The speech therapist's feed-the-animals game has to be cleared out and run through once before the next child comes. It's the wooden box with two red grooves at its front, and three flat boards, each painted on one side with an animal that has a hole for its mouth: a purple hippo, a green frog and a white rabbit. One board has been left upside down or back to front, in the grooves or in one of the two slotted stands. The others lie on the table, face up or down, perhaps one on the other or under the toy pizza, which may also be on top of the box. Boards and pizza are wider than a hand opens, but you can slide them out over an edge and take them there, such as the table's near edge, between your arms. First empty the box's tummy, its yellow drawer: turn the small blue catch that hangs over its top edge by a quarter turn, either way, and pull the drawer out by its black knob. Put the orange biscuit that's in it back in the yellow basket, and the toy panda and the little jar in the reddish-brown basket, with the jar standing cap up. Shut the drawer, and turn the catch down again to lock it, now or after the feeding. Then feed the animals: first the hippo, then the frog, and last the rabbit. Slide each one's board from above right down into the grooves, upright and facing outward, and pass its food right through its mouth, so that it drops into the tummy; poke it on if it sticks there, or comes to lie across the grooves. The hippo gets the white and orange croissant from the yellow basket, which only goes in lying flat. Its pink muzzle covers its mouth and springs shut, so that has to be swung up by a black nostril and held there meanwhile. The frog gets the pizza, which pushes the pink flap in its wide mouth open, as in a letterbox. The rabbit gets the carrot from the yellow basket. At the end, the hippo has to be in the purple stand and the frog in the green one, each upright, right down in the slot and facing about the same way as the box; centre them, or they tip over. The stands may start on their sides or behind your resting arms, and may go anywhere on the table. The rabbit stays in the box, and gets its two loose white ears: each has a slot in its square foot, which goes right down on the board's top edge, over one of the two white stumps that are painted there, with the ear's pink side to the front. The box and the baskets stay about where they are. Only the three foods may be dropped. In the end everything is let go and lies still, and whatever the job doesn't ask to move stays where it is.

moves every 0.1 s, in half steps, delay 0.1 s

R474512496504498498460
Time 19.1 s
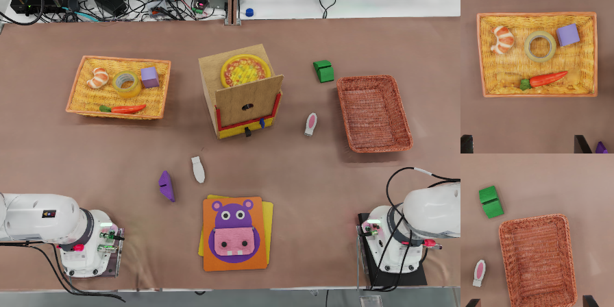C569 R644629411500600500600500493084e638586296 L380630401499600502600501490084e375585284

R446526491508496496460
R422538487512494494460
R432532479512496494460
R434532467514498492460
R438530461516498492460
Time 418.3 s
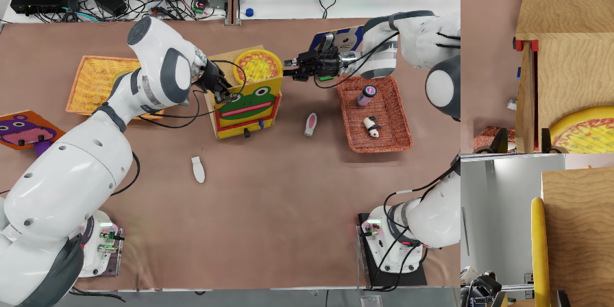C569 R544694401400501493501600498044e621605327 L500681369551585513475500597030e420600252

R464516522504508500500
R466516522504508500500
R472516522504508500500
R478516522504508500500
R484516522504508500500
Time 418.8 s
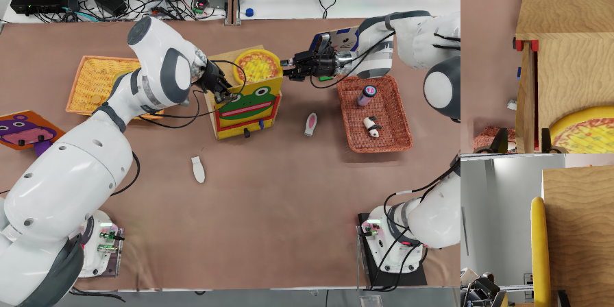C569 R541694401400501493501600499044e620605327 L500681368551585513475500597030e420600252

R484516522504508500500
R486516516502506500500
R488512510
R494506504
hold
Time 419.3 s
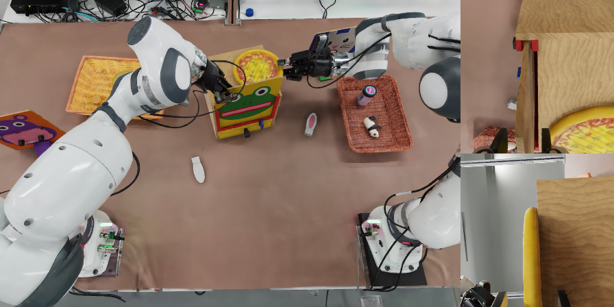C569 R539696403400501496501600499044e619606328 L500681368551585513475500597030e420600252

R502496502
R504496500
R504496500
R504496498
R504496498
R504496498
R504496498
R504496498
R504496498
R504496498
R502496498500500500460
R502496496500500500460
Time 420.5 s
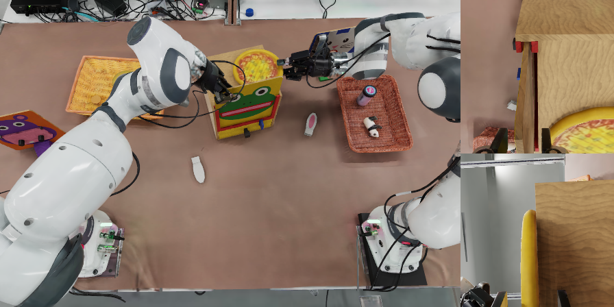C569 R539697404400501496501600500044e618606328 L500681368551585513475500597030e420600252

R500496496500500500460
R500496496500500500471
R500498496500500500485
R500498494500500500485
R500498494500500500485
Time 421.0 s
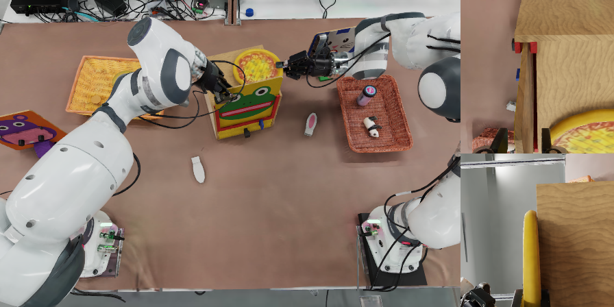C569 R539696404400501497501600500015e619606328 L500681369550586514475499597030e420600252

R500498494
R500498494
R500498494
R500498496
hold
hold
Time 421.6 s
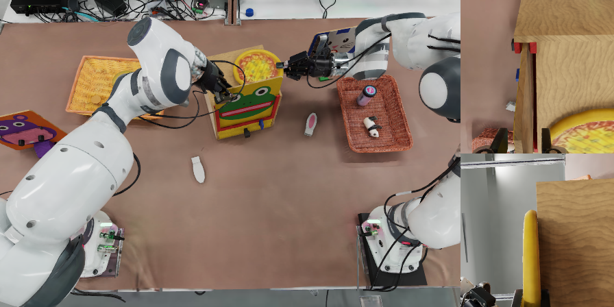C569 R539696404400501497501600499015e619606328 L500681369550586514475499597030e420601252

hold
hold
R510474504
R524448508
R552442515
R578446521
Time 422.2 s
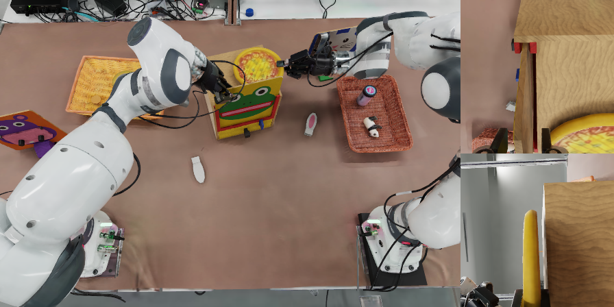C569 R540693405400500497500600501015e620605327 L500681369550586514475499597030e420601252

R598458521
R582472513496496500490
R582482509494494500490
R580486505494492498490
R588486507494490498490
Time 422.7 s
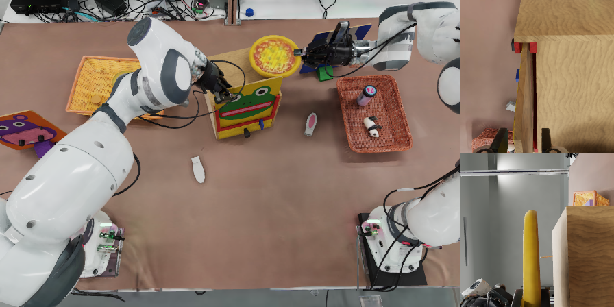C569 R555687410400502500502600502015e626602325 L500681369550586514475499597030e420601252

R572486507494490498490
R578486501494488488490
R582490493494486480490
R582488489494486474490
R576490477494486466490
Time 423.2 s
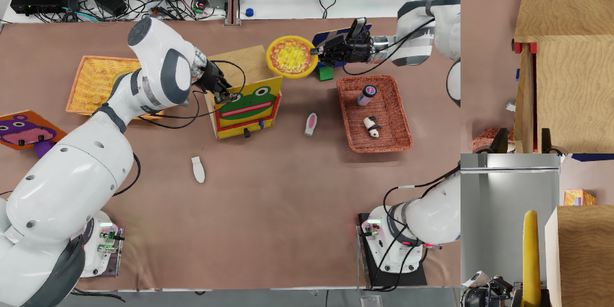C569 R570686409400509496509600502015e630599323 L500681369550586514475499597030e420601252

R570496463495486456490
R559502451497486448490
R551504441497486444490
R539504428499486444490
R535506422501484446490
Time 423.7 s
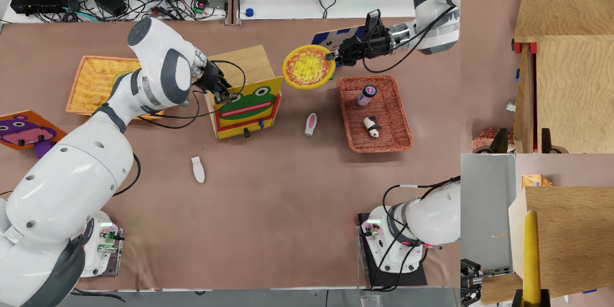C569 R581687402409539488538592504015e633593312 L500681369550586514475499597030e420601252

R529506416503484446490
R525508414503482446490
R517508412505482448490
R509506410507480448490
R499506406509478450490
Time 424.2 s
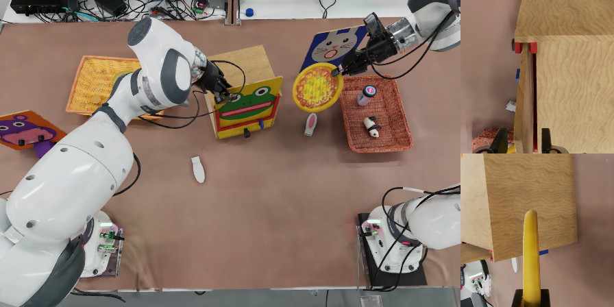C569 R585689388426564480563577514015e636587297 L500681369550586514475499597030e420601252

R493504404511478450490
R497500434508486464490
R493500436508486466490
R491502434510482466490
R495504446508484470490
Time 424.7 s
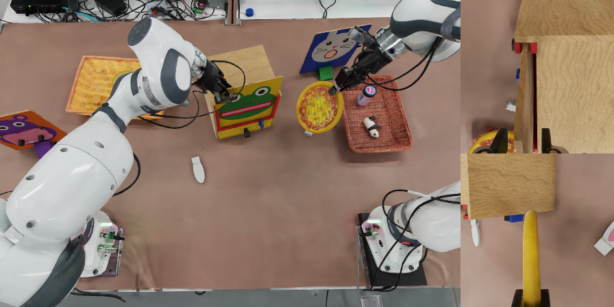C569 R582690372447581475577558528015e641584282 L500681369550586514475499597030e420601252

R483504440510484468490
R477502436510482468490
R479502440510482470490
R471500438512480470490
R469498438514480470490
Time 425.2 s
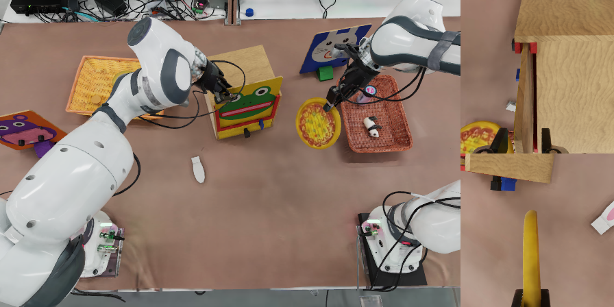C569 R576692356468591473580541543015e642584274 L500681369550586514475499597030e420601252

R469498440514480472490
R463498438516480472490e494502462
R461498438516478470490e492502466
R465498444516480472490
R463498448518478470490
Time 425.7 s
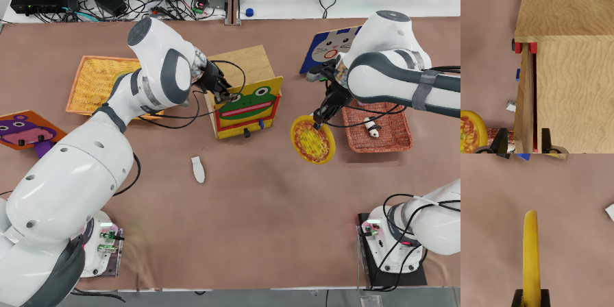C569 R566693342486596477577525559015e642584268 L500681369550586514475499597030e420601252

R463496452518480472490
R465494458518482474490
R474492474514488480490
R478488486512490484490
R480486494512490486490
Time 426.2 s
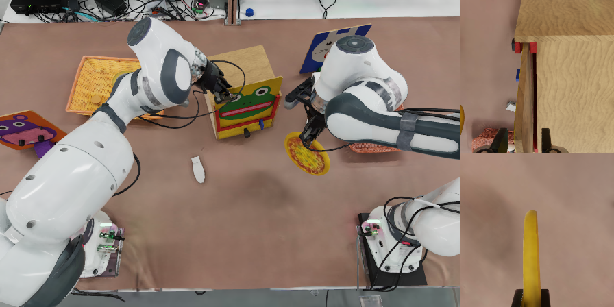C569 R560694331501599484571511569015e641584265 L500681369550586514475499597030e420601252

R480486498512492486490
R478484500512494486490
R476484502510494488490
R478484504508496488490
R478484506508496490490
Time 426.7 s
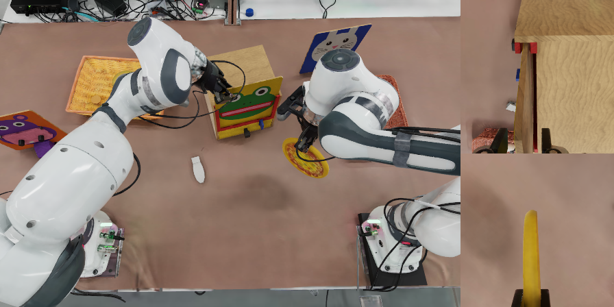C569 R557695327507599490567503574015e640584264 L500681369550586514475499597030e420601252

R478486506508496488490
R478486506506496488490
R482486510504498490490
R484486514502500492490
R488488518502502492490
